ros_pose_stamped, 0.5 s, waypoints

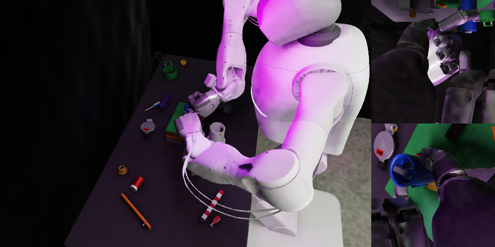R 422 5 132, 80 -33 -50, -37 -93 3, 30, tips -50 -74 200, -47 -113 200, -28 -77 98, -6 -78 91, 12 -85 82. L 375 129 180, 13 -65 -75, 71 -47 53, 43, tips -51 71 198, -49 123 198, -26 79 99, -6 81 93, 13 87 83. Camera 227 890 994, 16 -67 -72, -97 -22 0
right_pose: {position: {x: 0.4215, y: 0.0049, z: 0.1323}, orientation: {x: 0.852, y: -0.155, z: 0.489, w: 0.108}}
right_gripper: {position: 0.0303}
right_thumb: {thumb_x: -0.0495, thumb_y: -0.0740, thumb_z: 0.2003}
right_index: {index_x: -0.0473, index_y: -0.1130, index_z: 0.1995}
right_middle: {middle_x: -0.0280, middle_y: -0.0771, middle_z: 0.0980}
right_ring: {ring_x: -0.0064, ring_y: -0.0776, ring_z: 0.0915}
right_little: {little_x: 0.0123, little_y: -0.0847, little_z: 0.0817}
left_pose: {position: {x: 0.3749, y: 0.1295, z: 0.1802}, orientation: {x: 0.852, y: 0.384, z: -0.080, w: 0.346}}
left_gripper: {position: 0.0428}
left_thumb: {thumb_x: -0.0510, thumb_y: 0.0709, thumb_z: 0.1978}
left_index: {index_x: -0.0492, index_y: 0.1230, index_z: 0.1979}
left_middle: {middle_x: -0.0263, middle_y: 0.0793, middle_z: 0.0991}
left_ring: {ring_x: -0.0061, ring_y: 0.0815, ring_z: 0.0935}
left_little: {little_x: 0.0128, little_y: 0.0866, little_z: 0.0831}

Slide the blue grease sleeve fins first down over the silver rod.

right_pose: {position: {x: 0.4215, y: 0.0050, z: 0.1214}, orientation: {x: 0.853, y: -0.154, z: 0.487, w: 0.108}}
right_gripper: {position: 0.0000}
right_thumb: {thumb_x: -0.0496, thumb_y: -0.0738, thumb_z: 0.2004}
right_index: {index_x: -0.0474, index_y: -0.1132, index_z: 0.1995}
left_pose: {position: {x: 0.3750, y: 0.1297, z: 0.1798}, orientation: {x: 0.852, y: 0.384, z: -0.079, w: 0.345}}
left_gripper: {position: 0.0450}
left_thumb: {thumb_x: -0.0509, thumb_y: 0.0713, thumb_z: 0.1978}
left_index: {index_x: -0.0489, index_y: 0.1223, index_z: 0.1977}
